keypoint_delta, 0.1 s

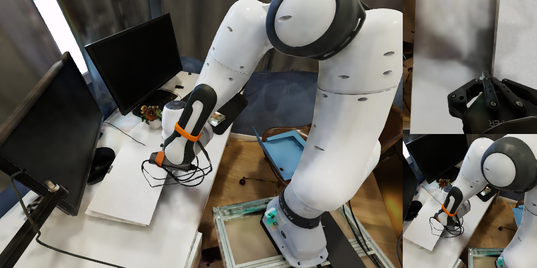R -133 678 402, -15 98 -12, -98 -13 15, 0. Camera 733, 0 73 68, 100 0 0

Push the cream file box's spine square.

R464505504495500499503501498
